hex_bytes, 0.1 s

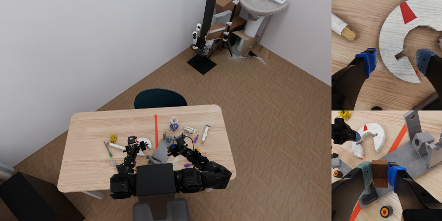R 16 1196 433, -69 56 46, 72 43 54, 21. L -213 1287 461, -11 93 34, 95 0 31, 55. Camera 1334, -1 86 51, 100 1 0

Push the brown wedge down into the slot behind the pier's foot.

8B779484884A7988C5FFF84181177C7EC8B68686B0
